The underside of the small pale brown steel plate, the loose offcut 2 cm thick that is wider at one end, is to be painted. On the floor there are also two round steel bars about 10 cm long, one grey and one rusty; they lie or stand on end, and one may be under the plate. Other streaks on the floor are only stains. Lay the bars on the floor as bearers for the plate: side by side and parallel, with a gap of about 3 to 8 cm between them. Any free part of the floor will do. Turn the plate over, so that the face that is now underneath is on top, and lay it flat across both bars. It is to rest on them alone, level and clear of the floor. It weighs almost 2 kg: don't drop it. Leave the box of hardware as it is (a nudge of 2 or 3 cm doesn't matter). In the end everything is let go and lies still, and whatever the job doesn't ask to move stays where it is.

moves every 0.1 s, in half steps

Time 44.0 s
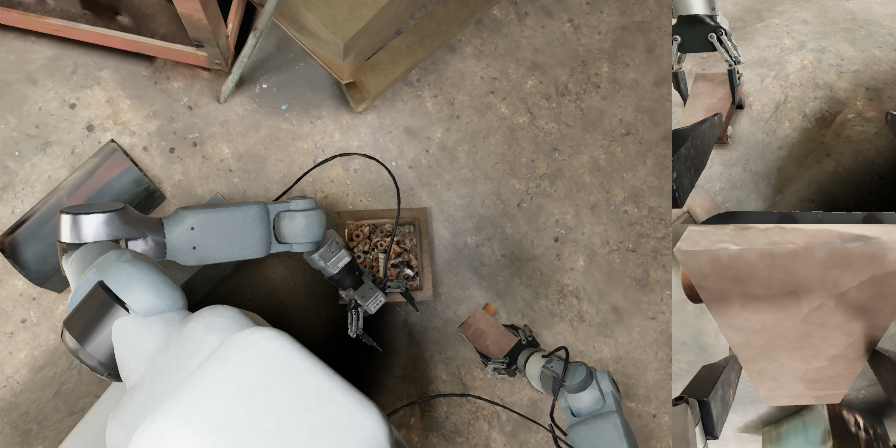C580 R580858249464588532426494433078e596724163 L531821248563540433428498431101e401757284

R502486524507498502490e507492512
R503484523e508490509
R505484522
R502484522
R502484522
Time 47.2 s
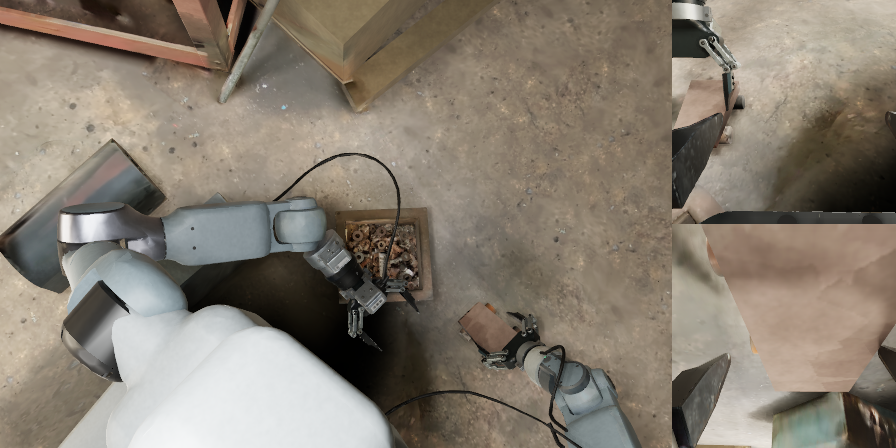C580 R581857255466586539426501433097e600720169 L531821248563540433428498431101e401757284

R498512481494500499507
R496510485
R495506491
R499504496
hold
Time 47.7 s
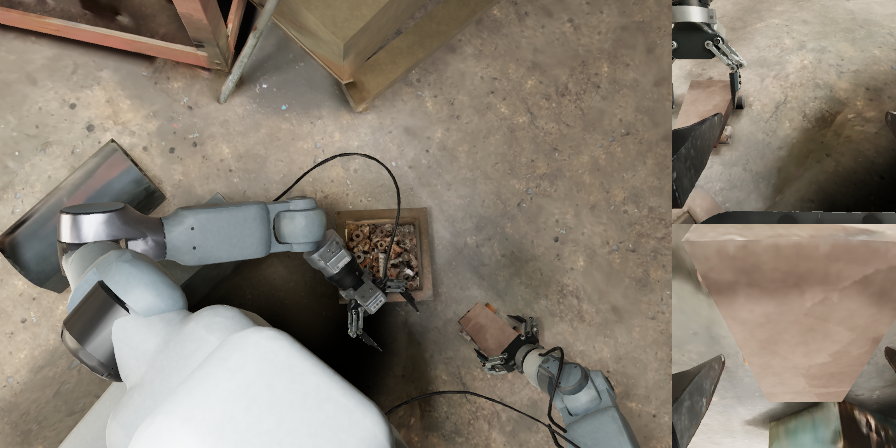C580 R580859253467586537426500433101e600720169 L531821248563540433428498431101e401757284

R506480492
R511458486
R519440482
R517436486
R515428487
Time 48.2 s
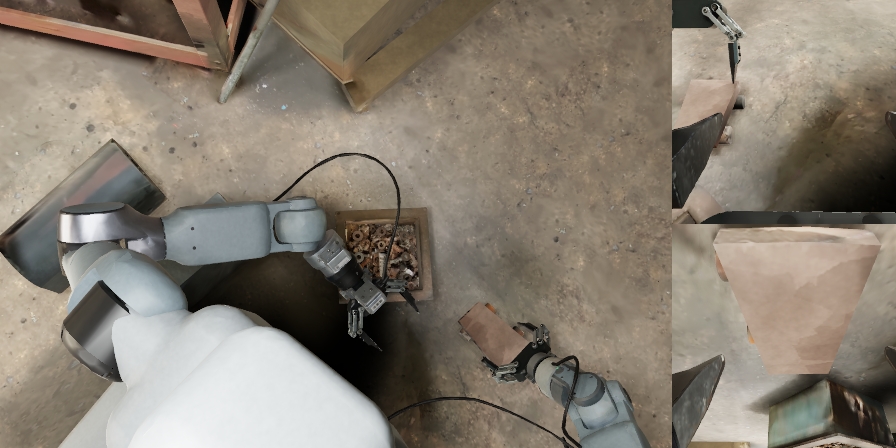C580 R584848248466587537426500433101e601713162 L531821248563540433428498431101e401757284

R517424486e506442467
R511452494e506460482
R503482500
R496498501
hold
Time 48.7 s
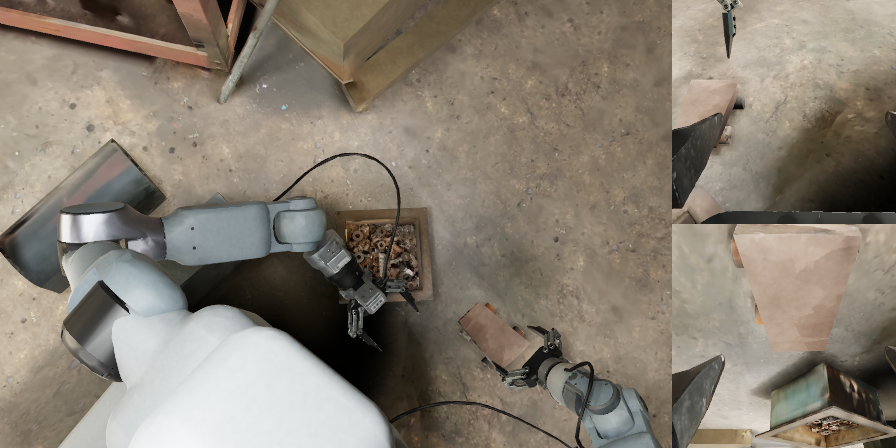C580 R585840247467587537426500433101e602706159 L531821248563540433428498431101e401757284

hold
hold
hold
hold
hold
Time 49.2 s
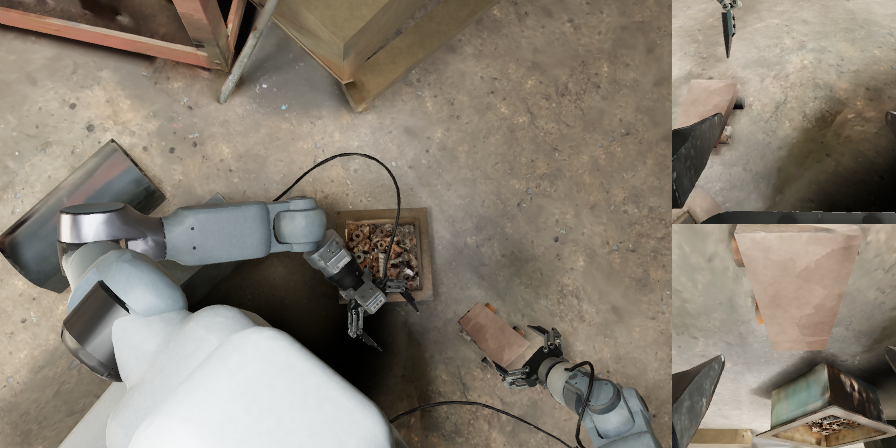C580 R586840247467587537426500433101e602706159 L531821248563540433428498431101e401757284

hold
hold
hold
hold
hold
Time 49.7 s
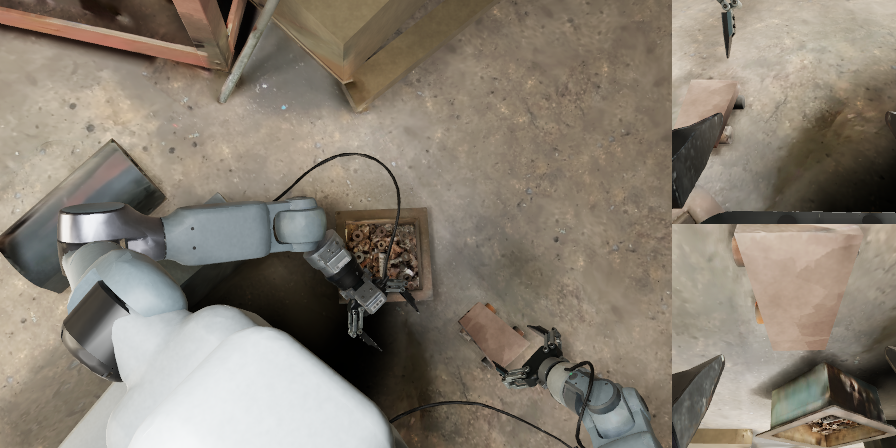C580 R585840247467587537426500433101e602706159 L531821248563540433428498431101e401757284

done
